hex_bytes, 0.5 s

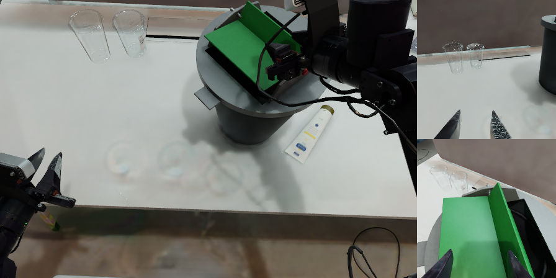R 138 408 385, -44 51 74, 87 2 50, 51. L -284 551 229, 23 17 96, 97 1 -24, 32. Camera 793, 2 90 44, 100 -2 0

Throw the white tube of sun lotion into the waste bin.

665A8A6547946F3A35505800800800800800800A27
